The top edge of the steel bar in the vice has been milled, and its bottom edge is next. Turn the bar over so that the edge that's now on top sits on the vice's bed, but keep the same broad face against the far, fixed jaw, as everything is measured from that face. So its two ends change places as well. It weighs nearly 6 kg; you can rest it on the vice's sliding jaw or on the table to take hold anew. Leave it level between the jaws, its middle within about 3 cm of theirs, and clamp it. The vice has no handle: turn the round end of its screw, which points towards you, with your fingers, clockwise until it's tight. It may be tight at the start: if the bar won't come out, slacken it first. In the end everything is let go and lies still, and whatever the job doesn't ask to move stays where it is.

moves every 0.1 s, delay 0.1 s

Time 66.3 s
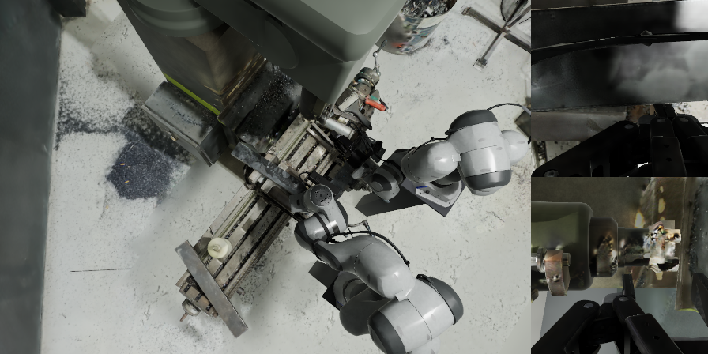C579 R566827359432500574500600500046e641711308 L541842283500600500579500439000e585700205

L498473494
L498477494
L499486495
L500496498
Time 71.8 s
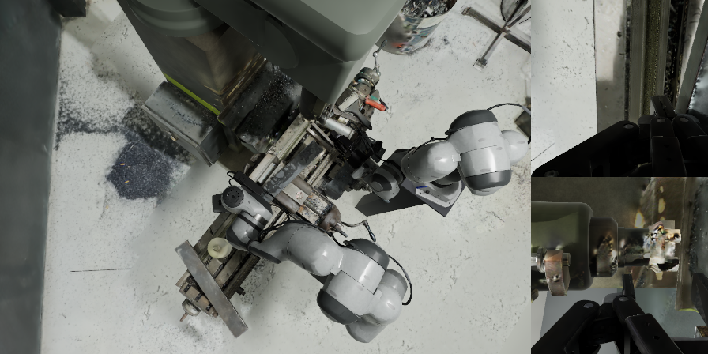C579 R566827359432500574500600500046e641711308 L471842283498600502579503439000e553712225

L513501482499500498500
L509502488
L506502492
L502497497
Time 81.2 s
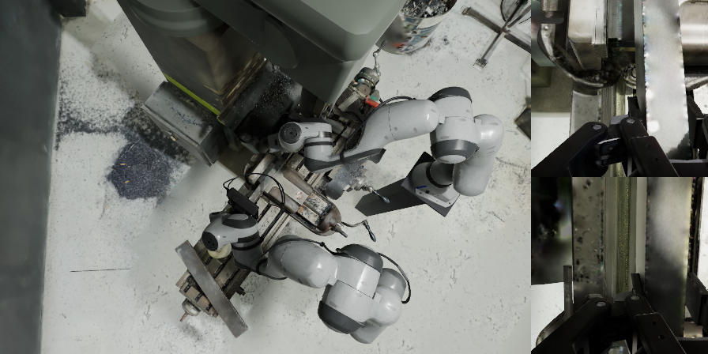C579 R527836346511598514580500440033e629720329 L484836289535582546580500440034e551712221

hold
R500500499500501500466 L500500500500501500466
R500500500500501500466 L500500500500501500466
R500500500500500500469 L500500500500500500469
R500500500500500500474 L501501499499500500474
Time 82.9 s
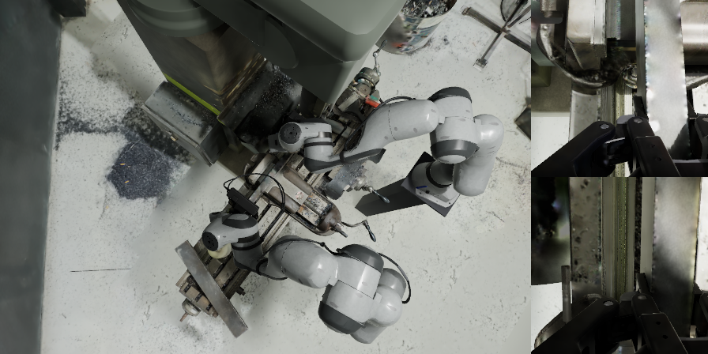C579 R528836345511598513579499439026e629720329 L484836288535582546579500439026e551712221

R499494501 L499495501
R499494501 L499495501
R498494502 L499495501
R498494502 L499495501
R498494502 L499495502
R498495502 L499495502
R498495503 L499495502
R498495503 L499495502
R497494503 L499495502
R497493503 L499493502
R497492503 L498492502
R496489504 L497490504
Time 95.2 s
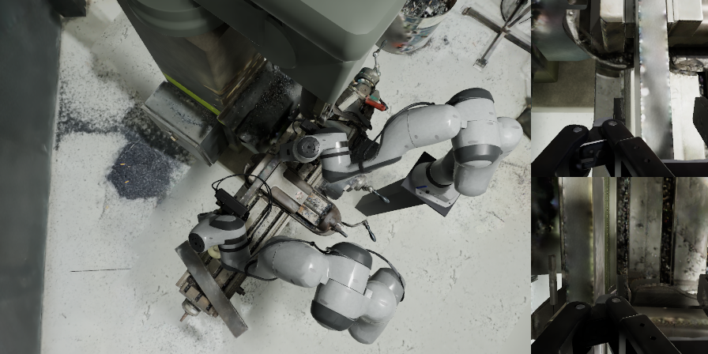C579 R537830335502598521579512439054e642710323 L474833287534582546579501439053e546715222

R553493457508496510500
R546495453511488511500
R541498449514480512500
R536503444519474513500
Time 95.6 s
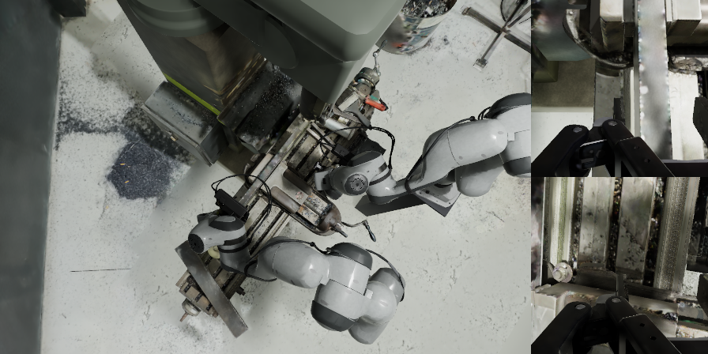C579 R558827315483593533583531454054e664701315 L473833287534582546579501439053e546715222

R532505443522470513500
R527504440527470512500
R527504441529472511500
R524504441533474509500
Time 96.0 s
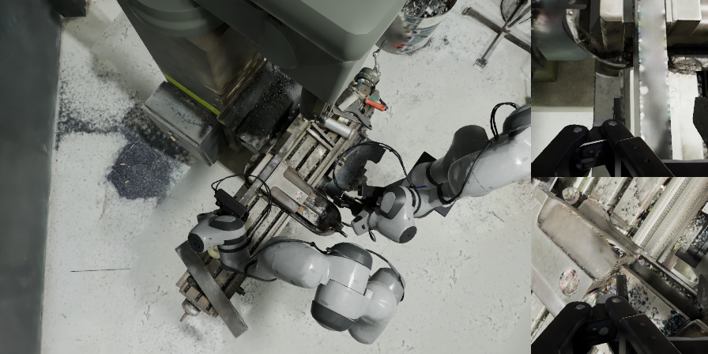C579 R572829291451573548585552509054e672701308 L473833287535582546579500439053e546715222

R524508443535476507500
R515515454539479502500
R508520462543481498500
R497529476548485492500
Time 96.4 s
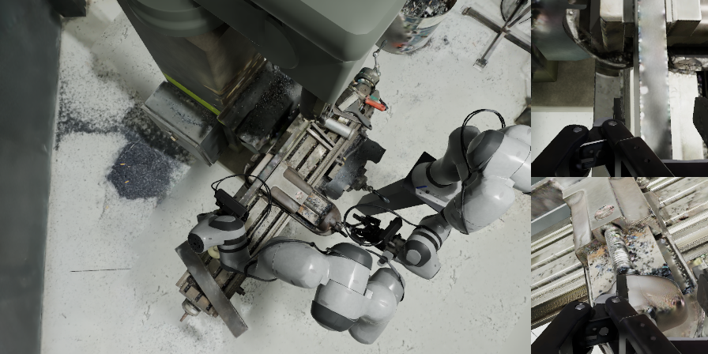C579 R582833269428539556569534564054e655709296 L473833287535582546579500439053e546715221

R492532481552487489500
R491530486547492489500
R493525487542495490500
R495515490528498493500
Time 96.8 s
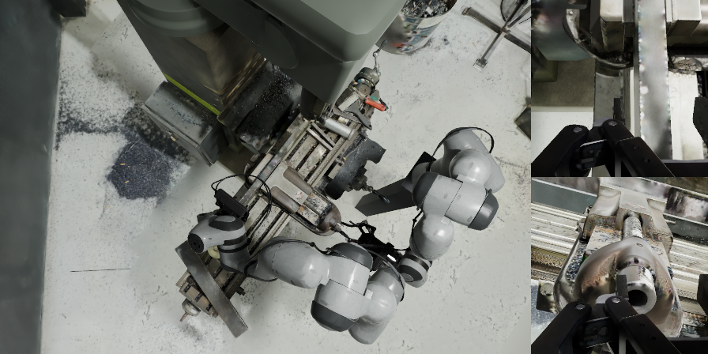C579 R581846263421509561556469577054e631732277 L473833287534582546579500439053e546715221

R496509493517500497500
R497502498508501498500
R497500499
hold
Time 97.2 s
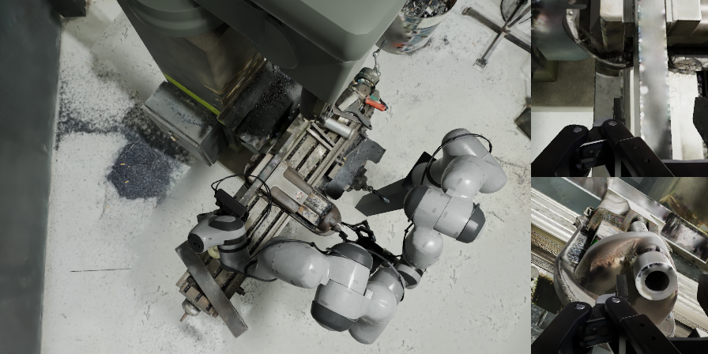C579 R580849261421500561553450568054e629742269 L473833287534582546579500439053e546715221

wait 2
R497500503502500499494
R494500505505499497494
R488500509510499492495
R484500512514500489500
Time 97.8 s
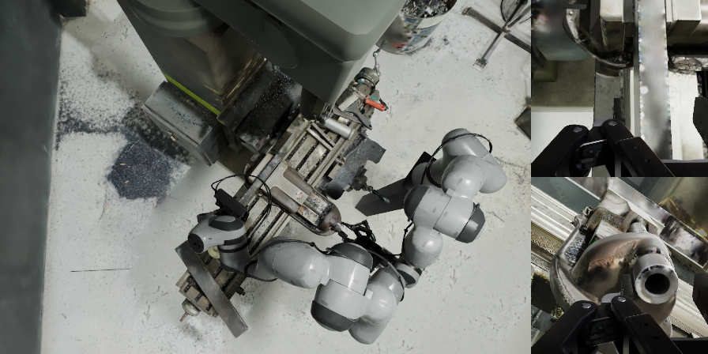C579 R578849262421499561551443565048e629742270 L473833287534582546579500439053e546715221

R485500510520500484500
R491501506526500480500
R497500500530499477500
R499499499532500476500
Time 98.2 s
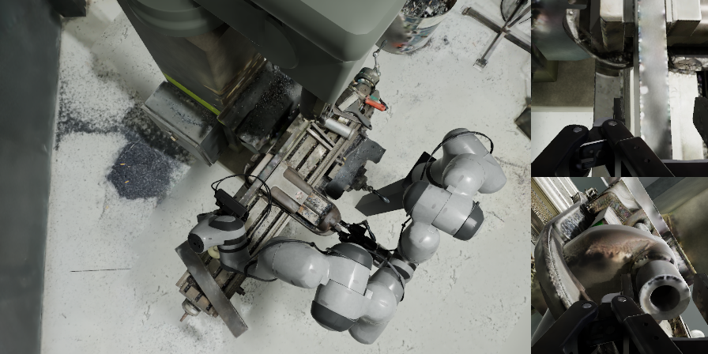C579 R574850266421500561531414540048e628741272 L473833287534582546579500439053e546715221

R499499499523500482500
R499500499515500489500
R500500500507500494500
hold
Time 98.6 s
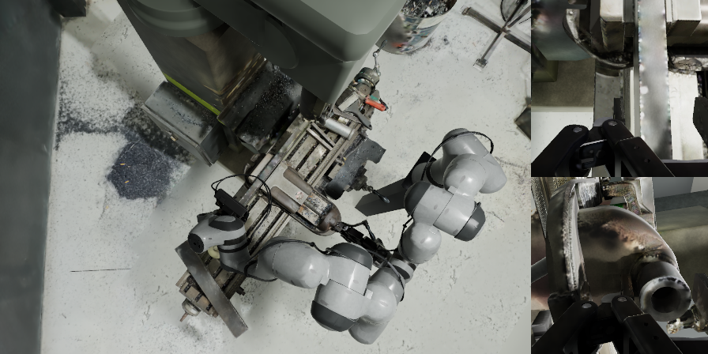C579 R573849266421500561509401511048e628740271 L473833287534582546579500439053e546715221

hold
hold
hold
hold
R500500500499500501460
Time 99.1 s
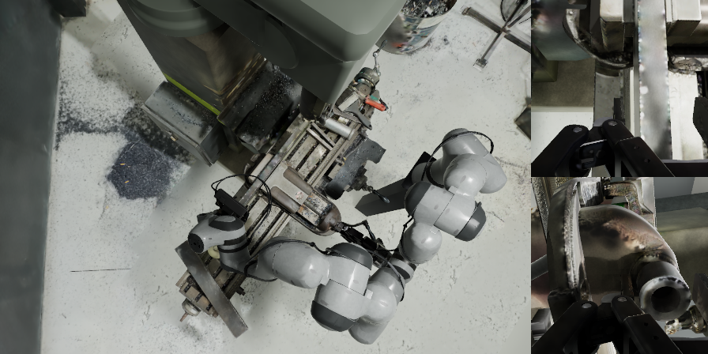C579 R573849266421500561508401511048e629740271 L473833287535582546579500439053e546715221

R500500500498500502460
R500500500481500515460
R500499500464500528464
R500498500458501533466
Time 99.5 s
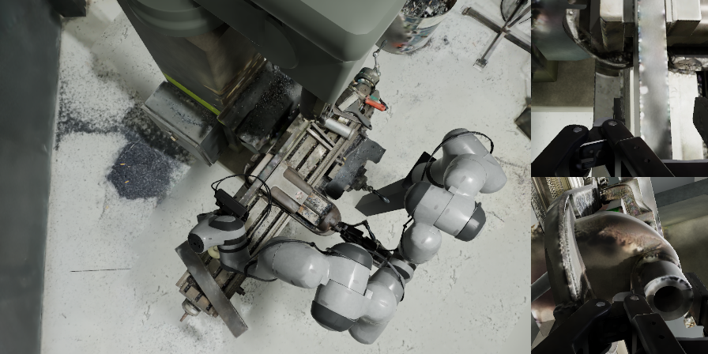C579 R573850266421501561523408531034e629740271 L473833287535582546579500439053e546715221

R500497500458501533466
R500497501458501533466
R500496501460500532490
R501496501476500520490
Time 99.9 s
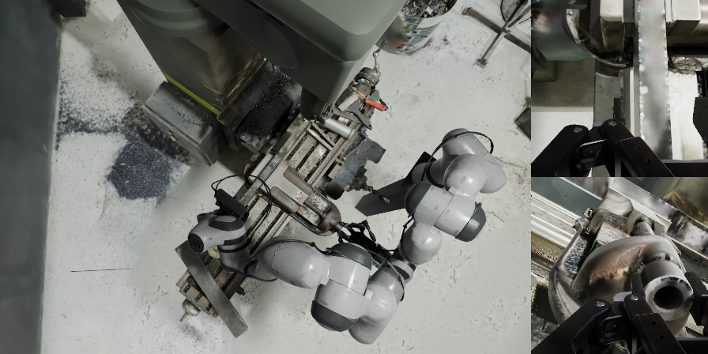C579 R573850265421501561556461573034e629740271 L473833287535582546579500439053e546715221

R501496502475500520490
R501496502463501529490
R501495502459501533490
R502495503459501533490
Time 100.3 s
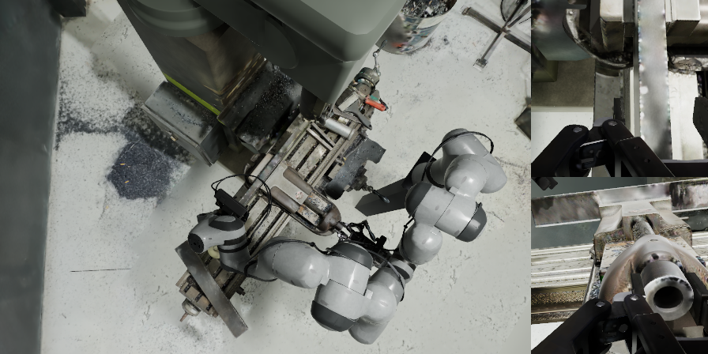C579 R573851265420502561560521578034e629740271 L473833287535582546579500439053e546715221

R502496503460501532490
R503496504476501520490
R503496504475502520490
R503496504464502529490
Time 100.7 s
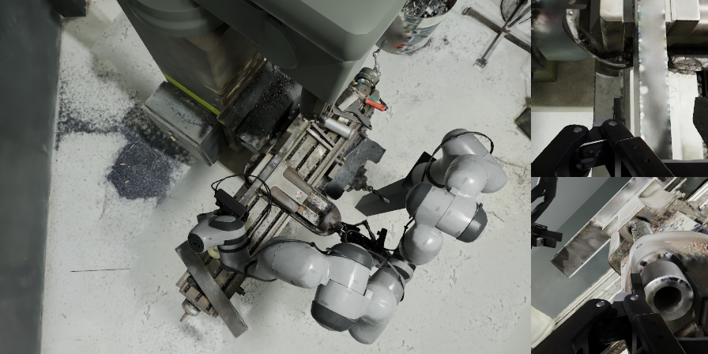C579 R573850264420501560541574553034e629740270 L473833287535582546579500439053e546715221

R503497505459502533490
R503497505459501533490
R504498505458501533490
R504498505459501531490
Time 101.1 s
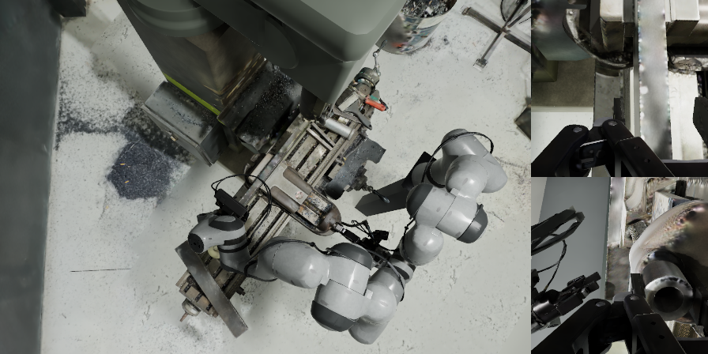C579 R572850264420500560499600497034e630740270 L473833287535582546579500439053e546715221

R504499505475501519490
R504500505475501519490
R503500505463501528490
R503500505458501532490
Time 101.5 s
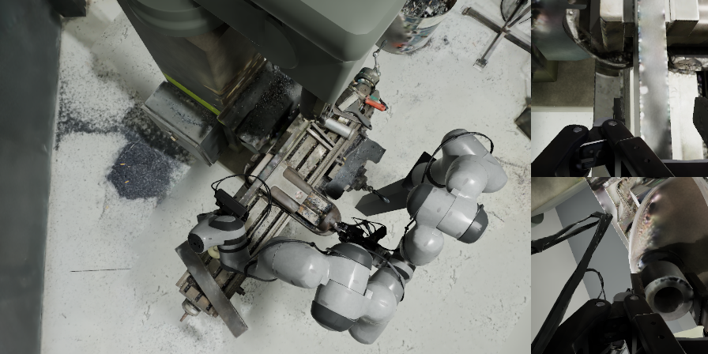C579 R572849264420500560464581453034e630740270 L473833287535582546579500439053e546715221

R503501504457501531490
R503501504457501532490
R503502504475501518490
R502502503494501505490
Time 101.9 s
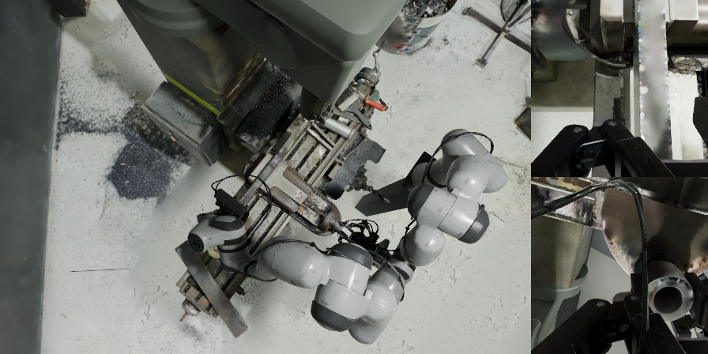C579 R573849265420500561441521422034e630740270 L473833287535582546579500439053e546715221

R502502503
R502502503
R502502503
R502502503
R502502503
R502502503
R502502503
R502502503
R502502503
R502502503
R502502503
R502502503499500500514
R502502503499500500512
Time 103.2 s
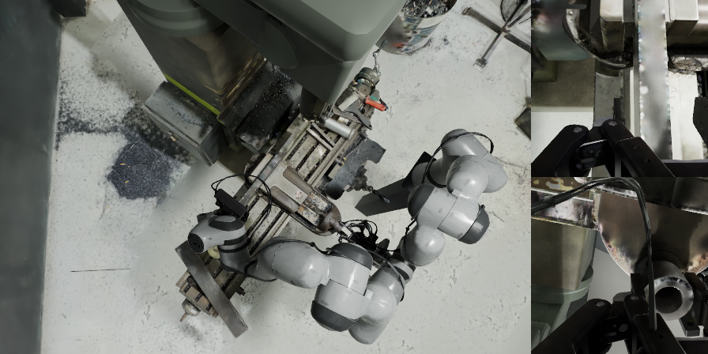C579 R573849265421500561440518422034e631740269 L473833287535582546579500439053e546715221

R502502503500500500512
R501501501500500500507
R498499497
R499499498
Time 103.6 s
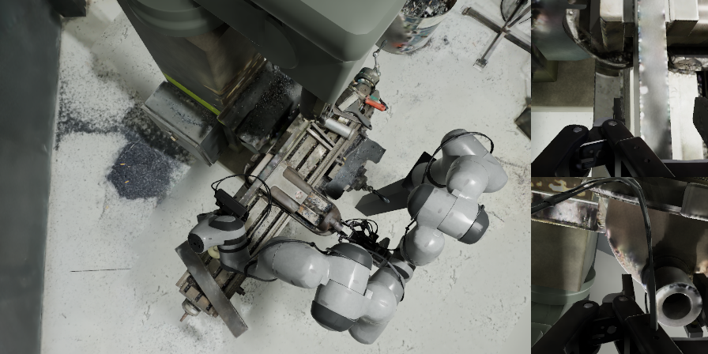C579 R574850266421500561440518422046e630740269 L473833287535582546579500439053e546715221

R499499498
hold
hold
hold
hold
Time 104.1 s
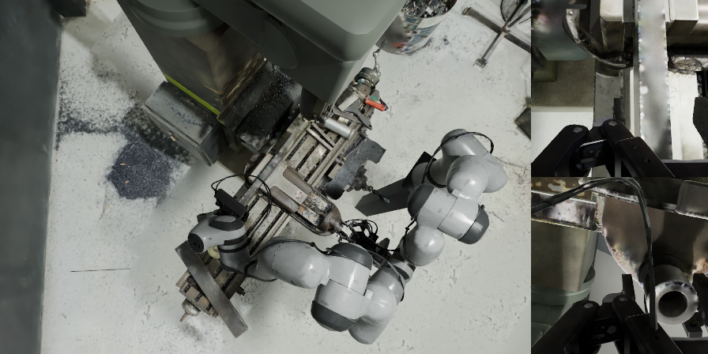C579 R573850265421500561440517422046e631740269 L473833287535582546579500439053e546715221

R500499500518500486500
R500499500536500472500
R500499500541500468500
R500500500542500468500
R500500500542500468500
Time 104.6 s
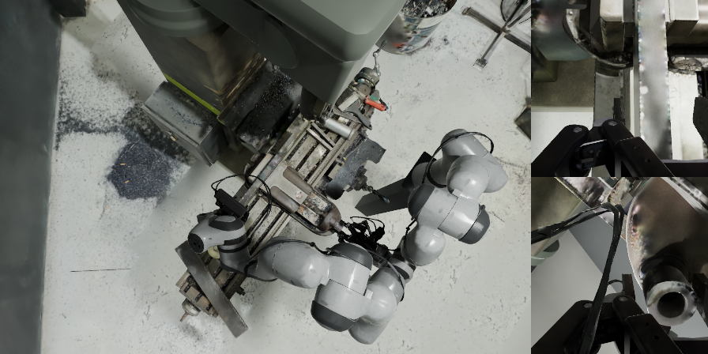C579 R573849265421500561458573445046e631740269 L473833287535582546579500439053e546715221

R500500500542500468500
R500500500540500469500
R500499500524500481500
R500499500525500481500
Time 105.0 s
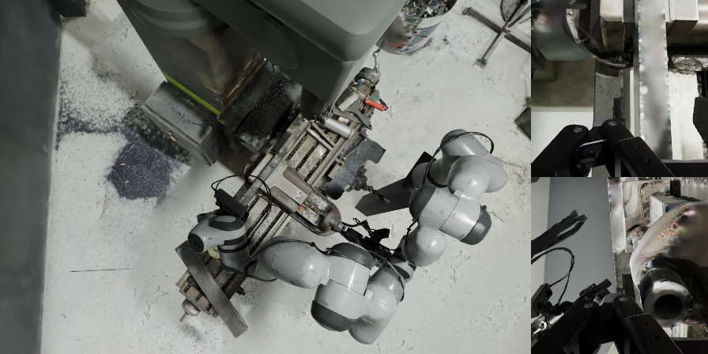C579 R573850265421500561498600497046e632740269 L473833287535582546579500439053e546715221

R500500501537501472500
R499500500542500469500
R499500500542501468500
R500500500540500469500
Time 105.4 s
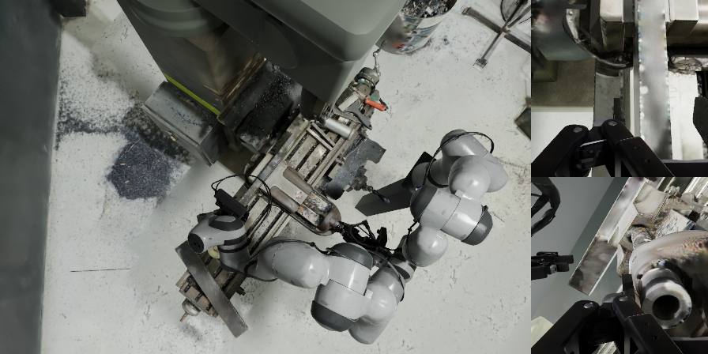C579 R573849266421500561536580547046e632739268 L473833287535582546579500439053e546715221

R500500499524500481500
R500499499525500481500
R500501501537500472500
R499501500541500468500
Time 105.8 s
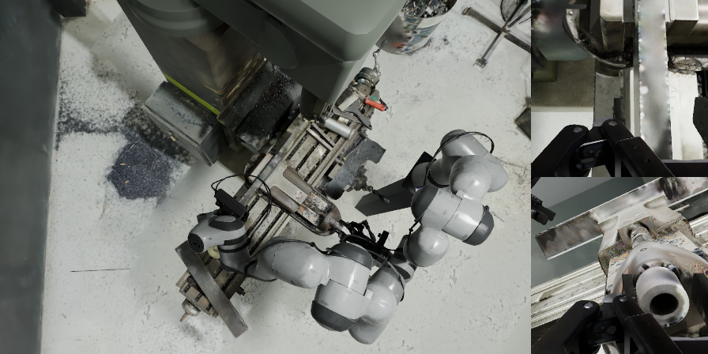C579 R574849266421500561558532575046e633739268 L473833287534582546579500439053e546715221

R499500500541501468500
R499499499540500470500
R499500499525500481500
R500500499525500481500
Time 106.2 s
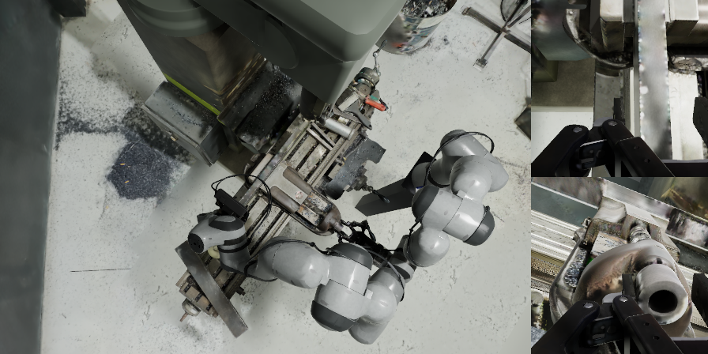C579 R573849266421500561556462573046e633739268 L473833287534582546579500439053e546715221

R500500501537500472500
R499500500541500469500
R499500499541501468500
R499500499539501470500
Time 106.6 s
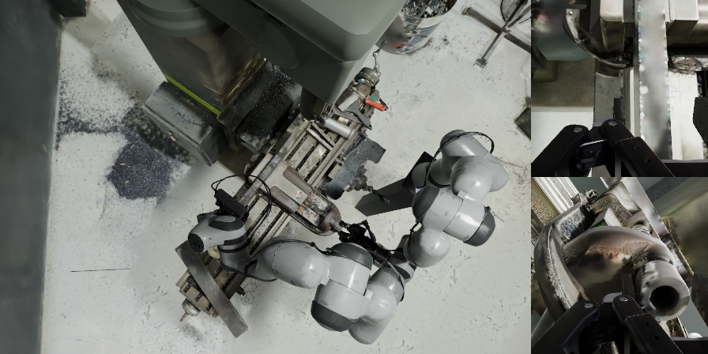C579 R574849266420499561529412538046e633739268 L473833287534582546579500439053e546715221

R499500499524501481500
R500501500507500495500
hold
hold
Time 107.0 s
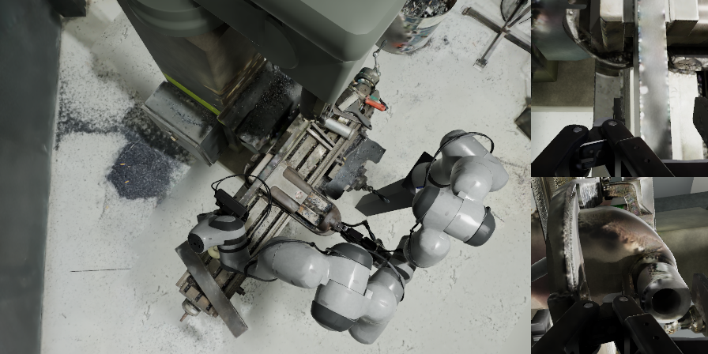C579 R573849265421500561509401511046e634739268 L473833287534582546579500439053e546715221

hold
hold
hold
R501500500499500500460
R500500500498500501460
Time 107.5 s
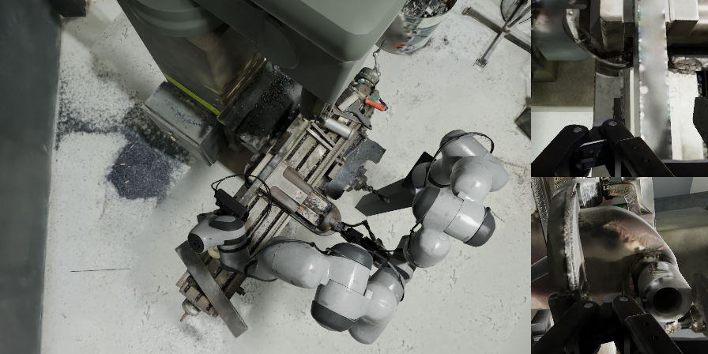C579 R573849266421499561509401511045e634739267 L473833287534582546579500439053e546715221

R500500501480500514460
R500499501463500528466
R500498501458500532466
R500498501458500532466
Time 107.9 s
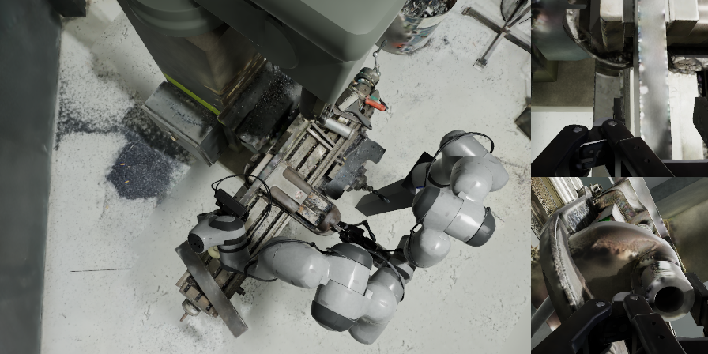C579 R573850265421500561534417544034e634739267 L473833287534582546579500439053e546715221

R500497501458500533490
R500497501460500532490
R501497502475500520490
R501496502475501520490
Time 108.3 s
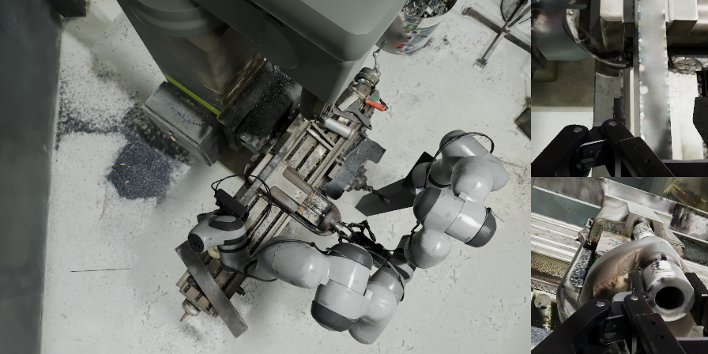C579 R573850265421500561559474577034e634739267 L473833287534582546579500439053e546715221

R501496502463501528490
R501496502459501532490
R502496503459501532490
R502496503460501531490
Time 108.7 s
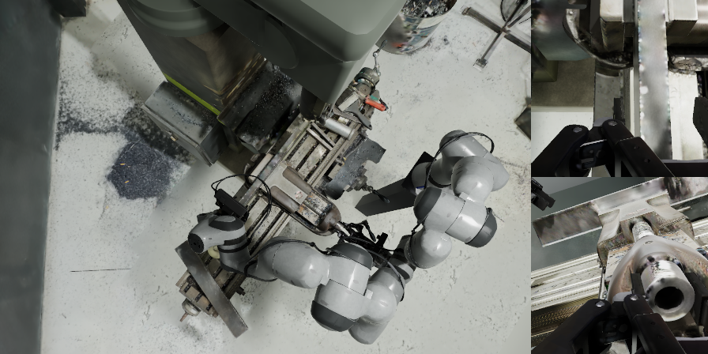C579 R573850265420501561556540573034e635739267 L473833287534582546579500439053e546715221

R502497504476501519490
R502497504475501520490
R503497504463501529490
R503497504458501533490
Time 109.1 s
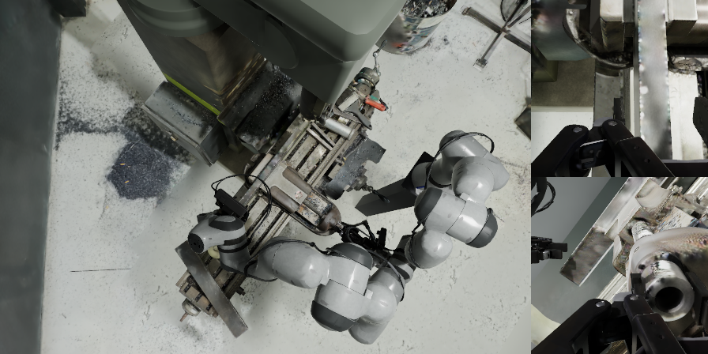C579 R573850264420501560533585542034e635739266 L473833287534582546579500439053e546715221

R503498504458502533490
R503498505457502533490
R503498505459501531490
R503499505475501519490
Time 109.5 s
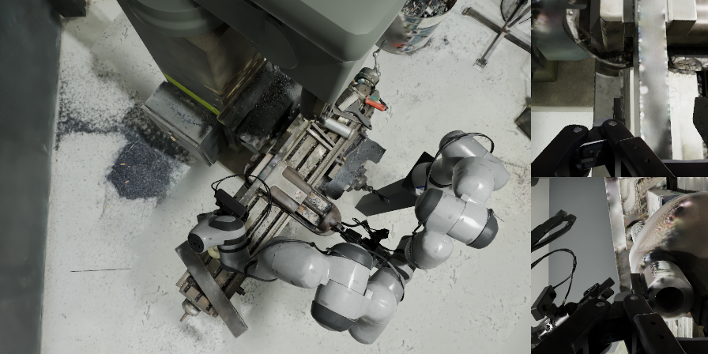C579 R573850264420500561487598482034e635739266 L473833287534582546579500439053e546715221

R503499504475501519490
R503500504463501528490
R503500504458501532490
R503500504458501532490
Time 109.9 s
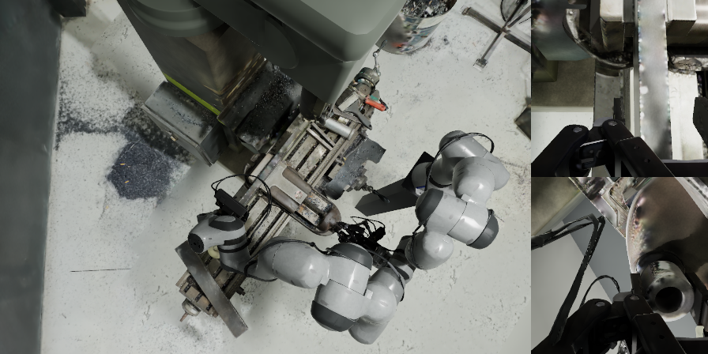C579 R573849264420500561455567441034e636739266 L473833287534582546579500439053e546715221

R502501504457501532490
R502501504475500518490
R502501503493500504490
R502501503
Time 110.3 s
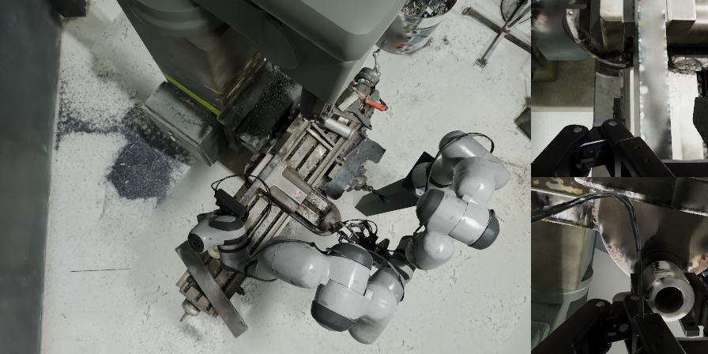C579 R573849265420500561440518422034e636739265 L473833287534582546579500439053e546715221

R502501503
R502501503
R502501503
R502501503
R502501503
R502501503
R502501503
R502501503
R502501503
R502501503
R502501503500500500514
R502501503500500500512
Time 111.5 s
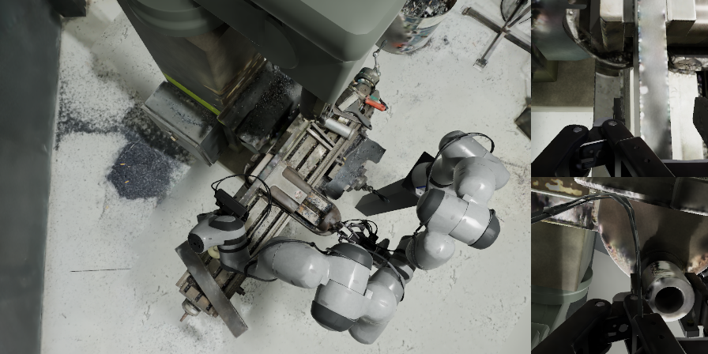C579 R573849265420500561440518422034e636738265 L473833287534582546579500439053e546715221

R502501503500501500512
R501500501499500500507
R498499498
hold
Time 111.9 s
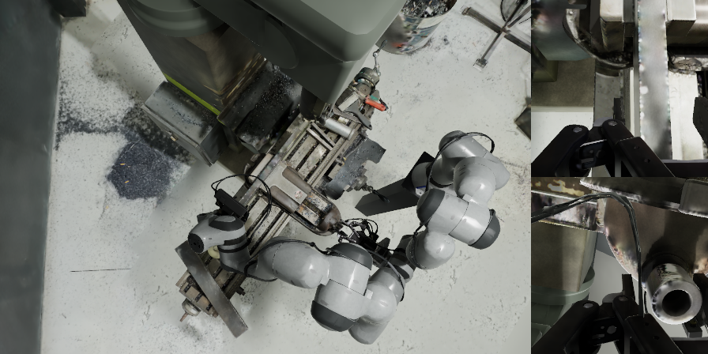C579 R573849266421500561440517422046e636738266 L473833287534582546579500439053e546715221

hold
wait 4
R500501499519500487500
R500501500537500473500
R500499499541500469500
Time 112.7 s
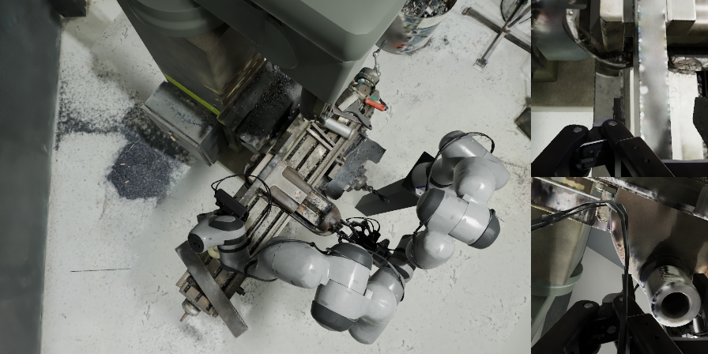C579 R573850266421500561445541427046e636738266 L473833287534582546579500439053e546715221

R499498498541500469500
R500498499542500468500
R500498500542500468500
R500498500541500470500
